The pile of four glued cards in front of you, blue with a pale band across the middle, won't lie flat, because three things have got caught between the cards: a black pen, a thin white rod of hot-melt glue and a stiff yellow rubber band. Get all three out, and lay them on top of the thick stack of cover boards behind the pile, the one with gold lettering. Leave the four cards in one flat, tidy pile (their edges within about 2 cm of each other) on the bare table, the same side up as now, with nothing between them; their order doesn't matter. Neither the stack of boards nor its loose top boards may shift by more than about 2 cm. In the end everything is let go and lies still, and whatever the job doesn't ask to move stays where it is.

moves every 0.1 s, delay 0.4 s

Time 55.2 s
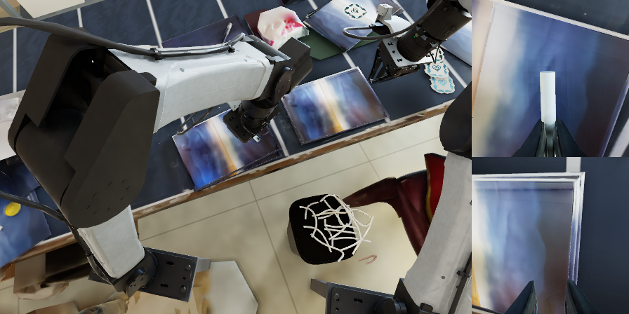C567 R568628348469595502590528532022 L494632323480596519573502568008

L500501498
L500502499
hold
hold
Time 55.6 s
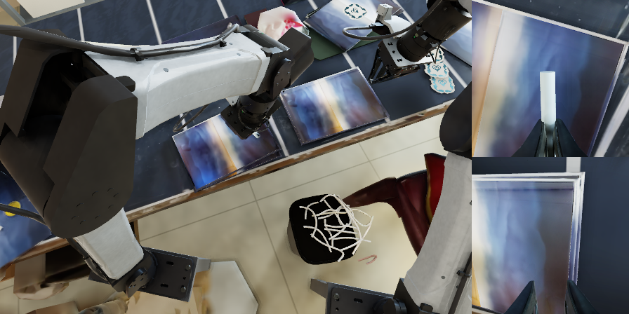C567 R568628348469595502590528532022 L494627324481596520573500568008

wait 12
L497493507500507500500
L494485513500515500500
L490476523500519499500
L487467533501519498500
L486461537502518498500
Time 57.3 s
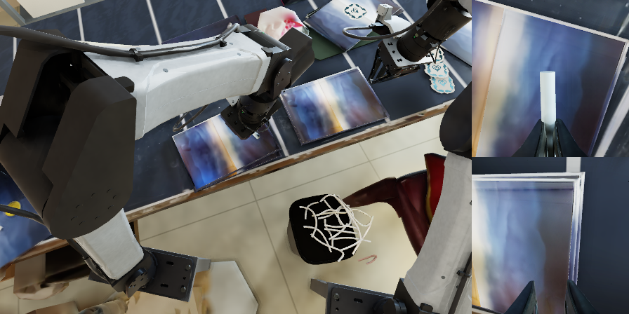C567 R568628348469595502590528532022 L494627323481596520574501567008

L484464538502519499500
L482471536500520500500
L480478536499520500500
L478488538499520501500
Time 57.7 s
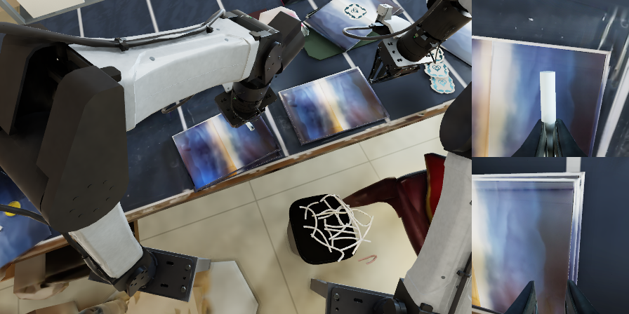C567 R568628348469595502590528532022 L491622332485596522585501553008

L479498539498520502500
L480505538497520502500
L482505541498521501500
L482502542499521500500
